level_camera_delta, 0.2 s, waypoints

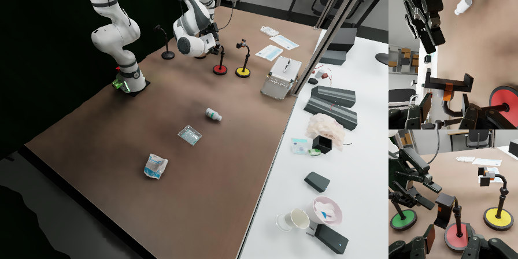R 128 536 987, 50 45 74, 82 3 -58, 49. L 147 544 1094, 48 47 -73, -41 86 29, 49. Camera 765, 1 82 57, 100 -1 0

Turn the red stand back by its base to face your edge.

R523522486498507539499 L508492529539519518499
